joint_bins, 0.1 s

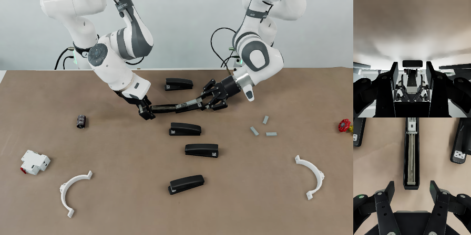R joints 11 3 20 -141 40 146 -106, 396 -103 37, -10 40 -91, 97 24 0, 66. L joints -28 0 -3 -158 -116 134 -23, 348 99 17, 20 -82 -53, 97 24 0, 45. Camera 1038 -34 891, -58 3 -81, 3 100 2

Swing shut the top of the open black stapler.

128 128 128 128 128 128 128 181 128 127 128 127 128 129 129 119
